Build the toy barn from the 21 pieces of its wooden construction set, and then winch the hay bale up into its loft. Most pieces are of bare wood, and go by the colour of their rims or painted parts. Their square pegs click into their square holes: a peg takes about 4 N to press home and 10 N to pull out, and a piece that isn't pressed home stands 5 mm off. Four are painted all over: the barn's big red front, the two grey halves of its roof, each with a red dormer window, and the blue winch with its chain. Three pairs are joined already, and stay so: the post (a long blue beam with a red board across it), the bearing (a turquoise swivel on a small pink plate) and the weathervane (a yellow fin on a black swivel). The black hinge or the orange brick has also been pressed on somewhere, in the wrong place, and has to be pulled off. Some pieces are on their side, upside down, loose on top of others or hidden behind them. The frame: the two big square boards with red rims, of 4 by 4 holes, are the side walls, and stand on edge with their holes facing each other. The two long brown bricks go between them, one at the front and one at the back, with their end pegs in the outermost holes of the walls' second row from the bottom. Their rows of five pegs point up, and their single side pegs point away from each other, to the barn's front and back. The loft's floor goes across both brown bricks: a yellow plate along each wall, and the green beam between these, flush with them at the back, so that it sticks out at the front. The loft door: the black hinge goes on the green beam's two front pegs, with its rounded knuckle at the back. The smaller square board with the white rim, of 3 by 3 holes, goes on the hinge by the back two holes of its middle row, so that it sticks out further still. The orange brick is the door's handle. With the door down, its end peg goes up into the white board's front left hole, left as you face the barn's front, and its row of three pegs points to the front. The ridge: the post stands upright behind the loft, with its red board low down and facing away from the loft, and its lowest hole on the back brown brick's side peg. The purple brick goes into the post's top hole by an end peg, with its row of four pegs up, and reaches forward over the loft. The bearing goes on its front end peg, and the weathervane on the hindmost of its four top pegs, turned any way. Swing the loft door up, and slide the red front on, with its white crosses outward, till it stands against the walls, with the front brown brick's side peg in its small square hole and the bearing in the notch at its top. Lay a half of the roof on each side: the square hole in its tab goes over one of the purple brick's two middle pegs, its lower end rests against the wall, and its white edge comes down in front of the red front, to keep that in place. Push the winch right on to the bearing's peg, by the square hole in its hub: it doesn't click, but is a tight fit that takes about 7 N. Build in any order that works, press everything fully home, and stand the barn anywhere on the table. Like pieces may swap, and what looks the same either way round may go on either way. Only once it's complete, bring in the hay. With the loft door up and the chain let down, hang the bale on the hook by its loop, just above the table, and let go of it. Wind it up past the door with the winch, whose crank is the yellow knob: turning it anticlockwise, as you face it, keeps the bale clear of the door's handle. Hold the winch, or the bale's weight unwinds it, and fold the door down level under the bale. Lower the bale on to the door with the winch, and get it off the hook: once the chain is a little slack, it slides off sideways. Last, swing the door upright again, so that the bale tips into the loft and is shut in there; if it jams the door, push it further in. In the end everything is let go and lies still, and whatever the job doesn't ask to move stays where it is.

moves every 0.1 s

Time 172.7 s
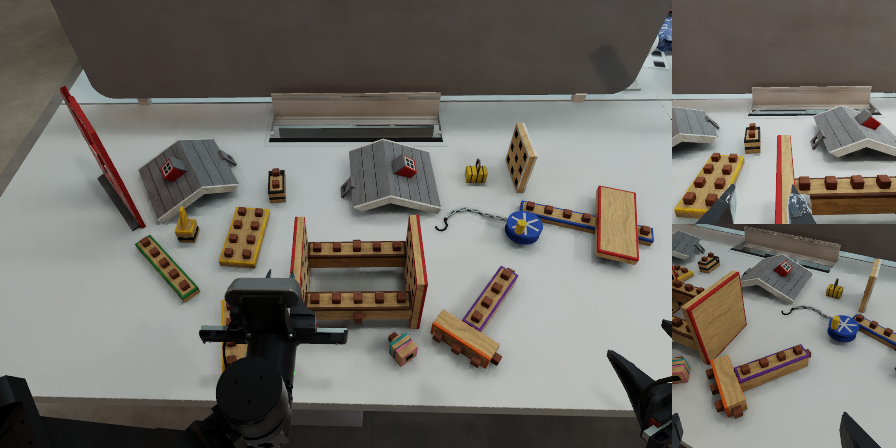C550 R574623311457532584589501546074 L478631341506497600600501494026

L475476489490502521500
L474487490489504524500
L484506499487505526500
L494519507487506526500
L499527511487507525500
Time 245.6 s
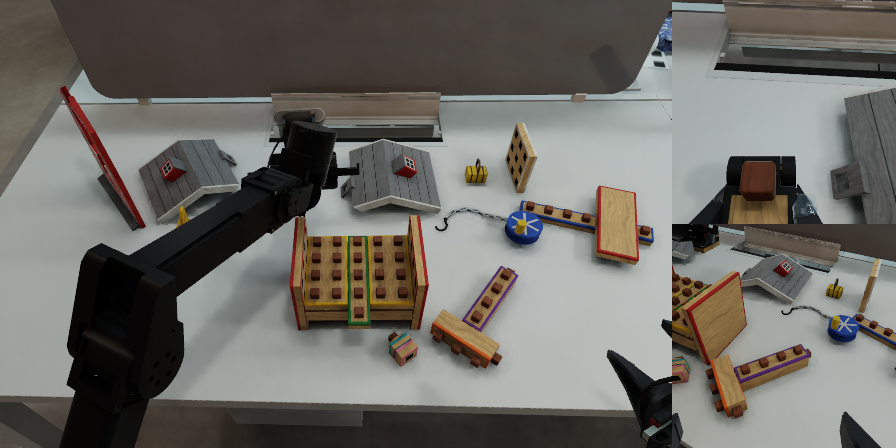C550 R574623311457532584589501546074 L484648407500551586600497502031

L518487472500499499490
L518488471
L517488469
L518489467500499500490
L516489468500500500490
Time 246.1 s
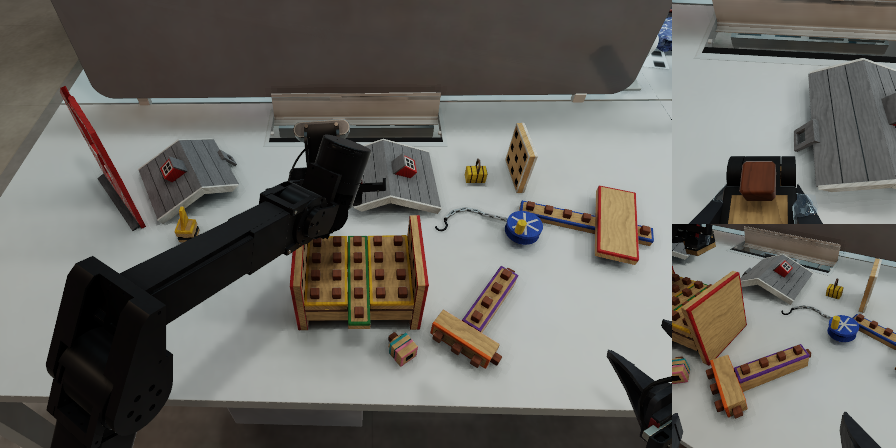C550 R574623311457532584589501546074 L493643393501551586600497501031

L513489468
L512490467
L511490467
L510491465500499500490
L508492464
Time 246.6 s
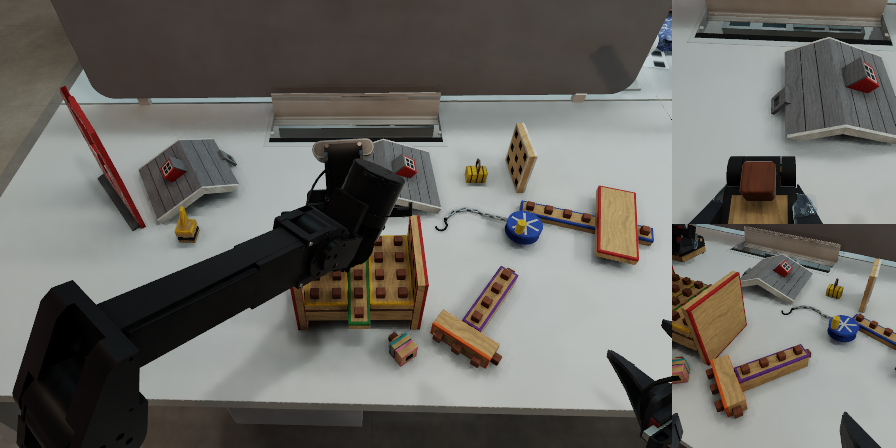C550 R574623311457532584589501546074 L501638376502551586600496500031

L506492465500500501490
L504494464
L503495463501500501490
L503496463
L502506466502499500490
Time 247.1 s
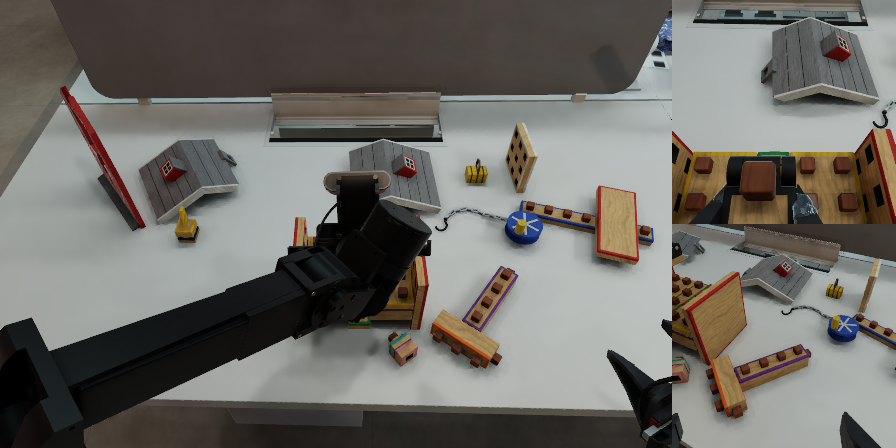C550 R574623311457532584589501546074 L504636358504551586600497497031

L499514471
L498516477502499500490
L499510483
L498507491503499499490
L497509495
